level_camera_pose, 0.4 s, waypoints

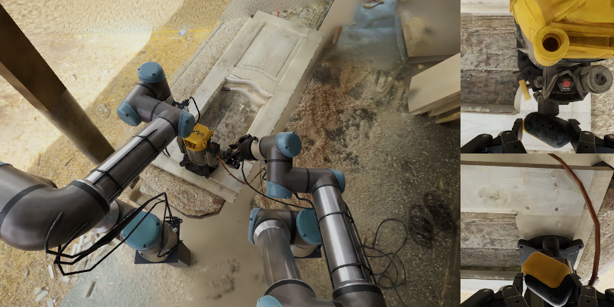R 5 898 462, -58 76 29, -44 1 -90, 58. L -212 901 569, 5 100 -2, -44 0 -90, 57. Camera 1084, 1 89 46, 100 -1 0
R501725366442576529456501410058 L447725392505600498456500410057

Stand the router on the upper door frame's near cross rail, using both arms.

R501726365442577528456500410017 L447727392505600497456499410017
